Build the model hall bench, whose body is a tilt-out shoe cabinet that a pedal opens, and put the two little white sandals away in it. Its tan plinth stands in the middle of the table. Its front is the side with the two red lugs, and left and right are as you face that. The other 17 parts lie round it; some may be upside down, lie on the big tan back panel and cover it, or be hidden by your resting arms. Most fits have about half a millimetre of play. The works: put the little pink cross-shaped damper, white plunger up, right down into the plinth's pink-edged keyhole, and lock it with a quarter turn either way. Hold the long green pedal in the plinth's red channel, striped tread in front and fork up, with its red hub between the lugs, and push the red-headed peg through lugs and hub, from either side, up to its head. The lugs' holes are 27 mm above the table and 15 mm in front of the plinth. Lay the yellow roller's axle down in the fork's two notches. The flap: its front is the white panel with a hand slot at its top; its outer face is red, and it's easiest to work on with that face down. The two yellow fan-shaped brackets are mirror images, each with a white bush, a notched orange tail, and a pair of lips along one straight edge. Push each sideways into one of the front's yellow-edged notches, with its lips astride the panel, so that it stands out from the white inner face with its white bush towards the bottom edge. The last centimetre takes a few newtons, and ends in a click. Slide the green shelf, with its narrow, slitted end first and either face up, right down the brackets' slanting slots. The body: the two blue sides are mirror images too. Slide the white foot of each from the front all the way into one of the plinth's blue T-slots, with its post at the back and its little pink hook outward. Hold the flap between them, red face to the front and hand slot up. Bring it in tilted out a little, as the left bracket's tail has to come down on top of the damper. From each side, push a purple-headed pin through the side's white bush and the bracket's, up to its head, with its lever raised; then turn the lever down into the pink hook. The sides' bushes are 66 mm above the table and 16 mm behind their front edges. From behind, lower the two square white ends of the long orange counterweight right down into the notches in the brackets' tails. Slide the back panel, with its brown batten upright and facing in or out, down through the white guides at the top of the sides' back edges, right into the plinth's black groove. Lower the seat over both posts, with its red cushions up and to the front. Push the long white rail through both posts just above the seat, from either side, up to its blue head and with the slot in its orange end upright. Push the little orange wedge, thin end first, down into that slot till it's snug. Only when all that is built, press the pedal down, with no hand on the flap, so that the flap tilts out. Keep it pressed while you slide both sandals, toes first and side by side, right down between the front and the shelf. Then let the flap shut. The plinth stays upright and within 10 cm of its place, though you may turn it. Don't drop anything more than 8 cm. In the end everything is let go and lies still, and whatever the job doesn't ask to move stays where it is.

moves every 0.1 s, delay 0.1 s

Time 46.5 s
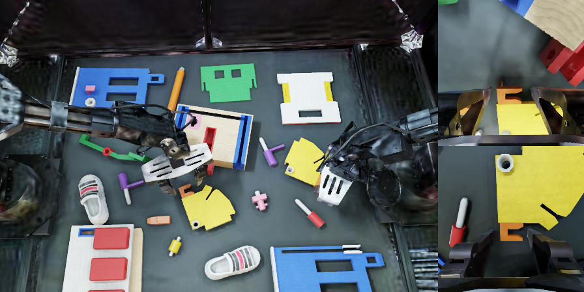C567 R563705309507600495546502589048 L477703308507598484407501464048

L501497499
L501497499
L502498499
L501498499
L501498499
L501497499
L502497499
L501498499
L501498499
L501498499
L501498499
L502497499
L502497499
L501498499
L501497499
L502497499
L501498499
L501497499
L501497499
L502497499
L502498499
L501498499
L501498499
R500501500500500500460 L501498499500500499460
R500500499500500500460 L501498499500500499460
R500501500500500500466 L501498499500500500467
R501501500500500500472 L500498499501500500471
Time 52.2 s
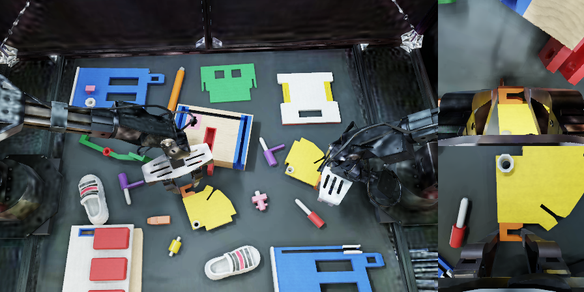C567 R563705309507600495546502589029 L478703308507598484407501464030

R495469506498508503490 L501472502504503495490
R498467513495518504490 L504465508510508488490
R501467518492527505490 L506465513514512484490
R503472523490533506490 L512465525519514479490
R504475526490536506490 L518467533522516477490
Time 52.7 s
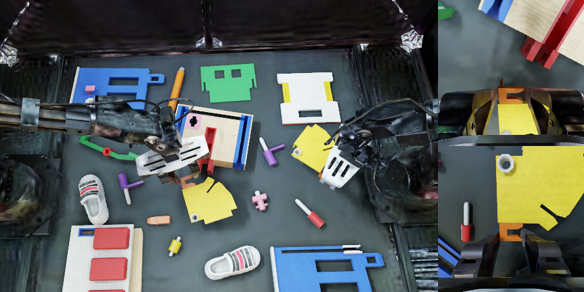C567 R564694314501599487566509575029 L480692312521598496405519475030

R505480527489537504490 L525468541525517476490
R505482528488537504490 L529470545527518477490
R504484528487537504490 L532475551528518479490
R504485529487537504490 L535479555529518481490
R504486530486536505490 L538478558530519482490
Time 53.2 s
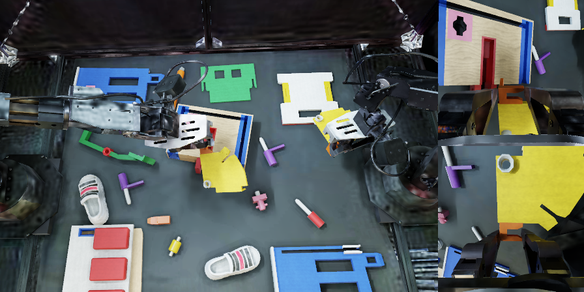C567 R567687325485595474594522525029 L492678329554581521416552515030

R504486531486536505490 L542479559532520483490
R505486533484536507490 L544482560532521485490
R505486533483535508490 L546482561532523486490
R506486537482535510490 L546486561531524488490
R506486539482534511490 L546489561531524488490
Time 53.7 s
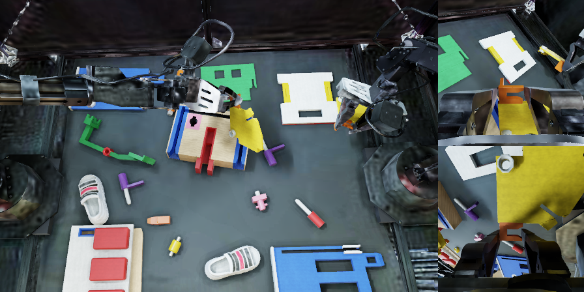C567 R570683337464587467592528472029 L508671352577556531438552559030

R507485541481534514490 L543495559530524489490
R508486542480533516490 L541499557529524490490
R509486545479531519490 L536506551526523492490
R510486548479529522490 L531511545524522493490
R511487551480527524490 L523514534521520494490
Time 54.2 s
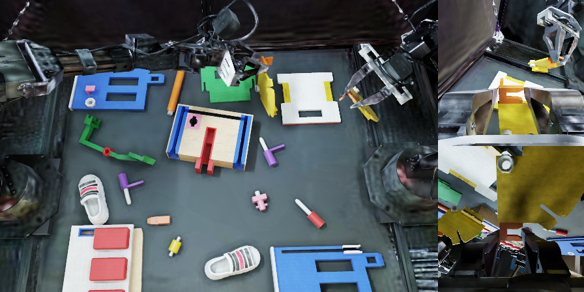C567 R574679355428563470555525420029 L527673378593532516477520595030

R513488554481525526490 L517516525517517496490
R514490557482523528490 L511511516512512497490
R515493558483521530490 L506505511508508497490
R513499550485517527490 L504496506505504497490
R511503544487514524490 L503490503502501497490
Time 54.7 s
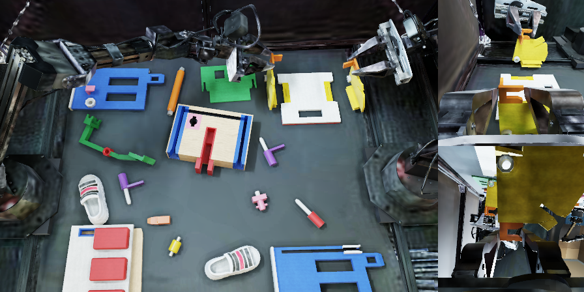C567 R579676376405526485518512402029 L532681385596528502498502600030

R507504530491510517490 L502487504
R505503519494506512490 L501488504
R502498509498503507490 L502488504
R499495503500501503490 L502488505
R499494501 L501488504
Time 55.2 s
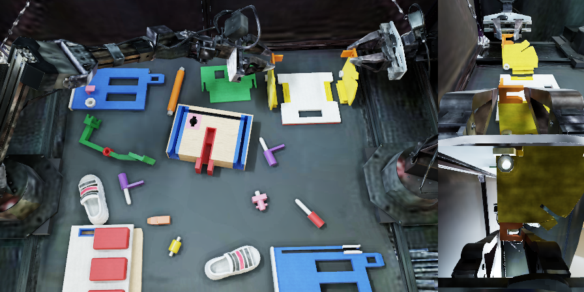C567 R581679387400501497503498400029 L533681385596528501499501600030

R499494501 L501489504
R500494501 L501489504
R500495501 L502489503
R500495502 L501490504
R500495501 L501489504
R500495501 L501490504
R500494501 L501490504
R500495501 L501490504
R500495501 L501489504
R500495501 L501490504
R500495501 L501489504
R500495501 L501490504
R500494501 L501490504
R500494501 L501489504
R500495501 L501489504
R500495501 L502489503
R500495500 L501490503
R500495501 L501489504
R500496501 L501489504
R500495501 L501489504
R500495500 L501491504
R500495500 L501490503
R500495500 L501490504
R500495501 L501490504
R500495500 L501491503
R500496501 L501490502
R500496501 L501490503
R499495501 L501492508
R498494501503500500490 L500492511
R498498501 L501495511501499498490
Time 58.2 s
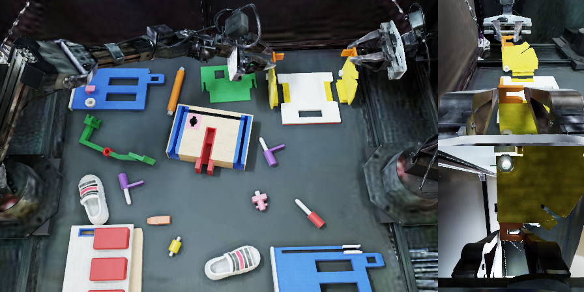C567 R581679388400500498502499400029 L533680385596527501499500600030

R497502499 L499499511
R498504499501501500490 L500500510
R498505499 L500497509
R498505500 L500497509
R499504500 L500496505
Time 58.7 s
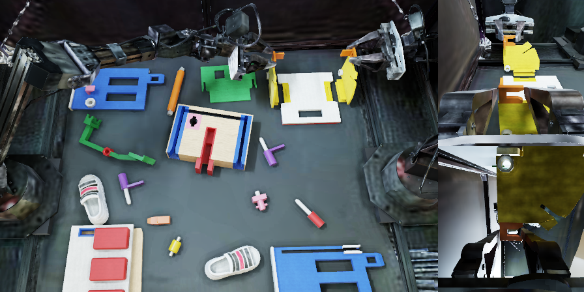C567 R581680388400501499501501400029 L534681387596526501499500600030

R500502500501500499490 L500494502
L500494502
L499495502
L499494501
L499496501
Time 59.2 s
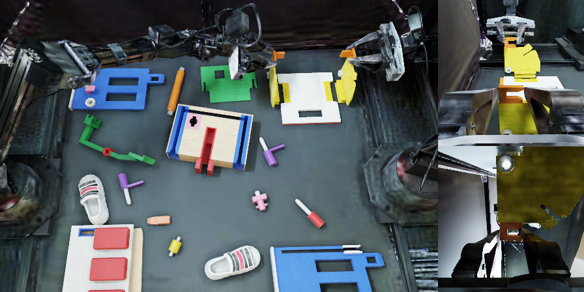C567 R581681388400501499501501400029 L534681387597526502498500600030

L500495501
L499495501
L499496502
L499495501
L499495501
L499497501
L499496501
L499496501
L499495501
L499496501
L499494501
L499496501
L500495501
L499495501
L500495500
L499496501
L499496501
L499495501
L499495501
L499496501
L499496501
R500502500 L499499501
R500503500499501501490 L498503501500499500490
R500503499 L498507500499499501490
R500504500 L498505500
R500504501 L499504500
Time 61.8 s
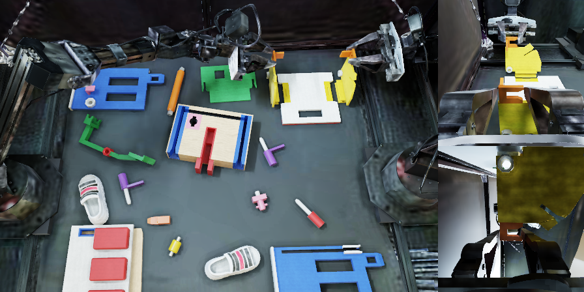C567 R581681387400501499501502400029 L534682387597526502498500600030

R500503501 L500500500
R500503501 L500497500500500500490
R500502501499500500490 L501494501
R500502500 L501494501500500499490
L501494501
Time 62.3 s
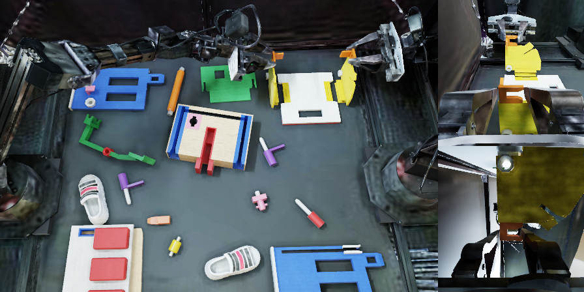C567 R581681387400501499501502400029 L533682387596526502498500600030

R500502501 L501494500
L501494501
L501494501
L501494501
L501494501
L501495500
L501494501
L501495501
L501495501
L501494501
L500495501
L501495501
L501494501
L500494501
L501494501
L500495501
L500495501
L500495501
L500496501
L500496501
L501495500
L501494500
L500495501
L500495501
R500502499 L501497501
R499504499499500501490 L501500501
R499504499
R500504499 L500502502
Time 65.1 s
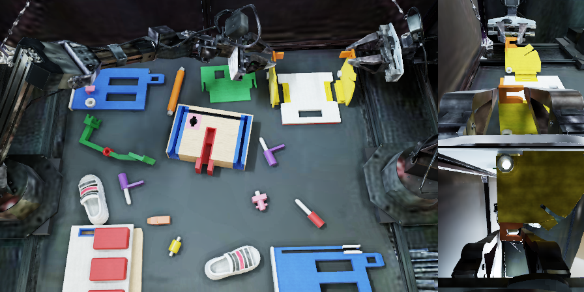C567 R581681388400500500500501400029 L534682387597526502498500600030

R500503499 L500501501
R500501499501499499490 L500498501
hold
hold
R500502499
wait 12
L499505499
L499508499
L498511499500500501490
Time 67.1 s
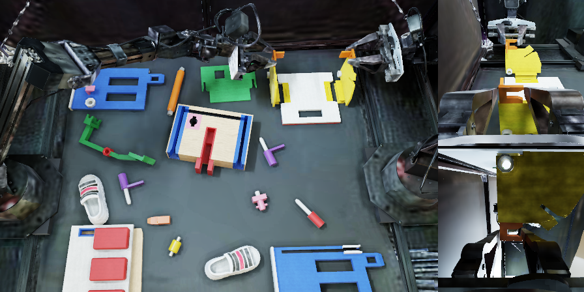C567 R581681388400500499501501400029 L534681387597525502498500600030

L498512498
L498513497
L499508498
L499504500
L500504499
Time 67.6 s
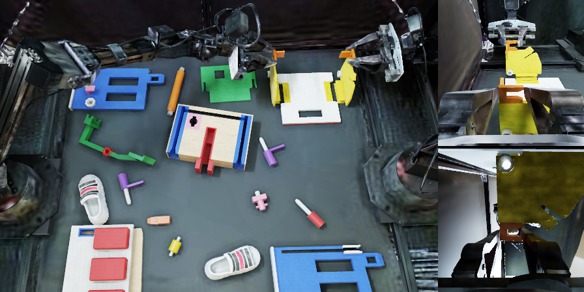C567 R581681388400500499501501400029 L534681387597525502498499600030

L500502500
L499503501
L499503501
L500503500
L500503500
L500503500
hold
L500503500
hold
L500505500
L499510500
L499512499
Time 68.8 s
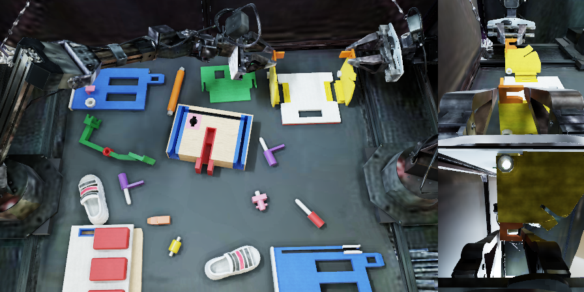C567 R581681388400500499501501400029 L534681387597525502498500600030

L498512499
L498514499
L497514498
L498510499
L499504498
